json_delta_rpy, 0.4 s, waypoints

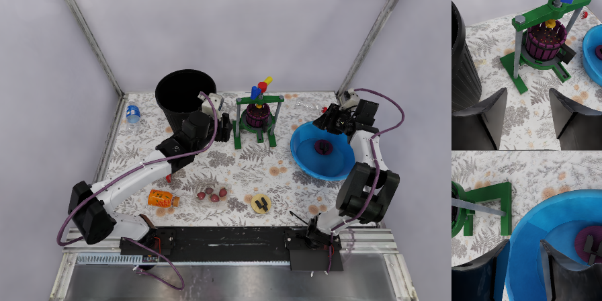R 412 -355 191, 79 32 -52, 6 -89 -45, 39. L 333 23 292, 84 -46 -27, -45 -89 12, 51. Camera -177 8 961, 51 1 -86, 1 -100 -1

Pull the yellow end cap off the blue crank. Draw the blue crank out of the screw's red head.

{"right": {"position": {"x": 9.3, "y": 41.6, "z": 36.3}, "rotation": {"roll": 16.2, "pitch": 7.0, "yaw": 9.2}, "grip": 0.46}, "left": {"position": {"x": 29.8, "y": -49.9, "z": 60.1}, "rotation": {"roll": -0.8, "pitch": -14.6, "yaw": -6.2}, "grip": 0.57}}
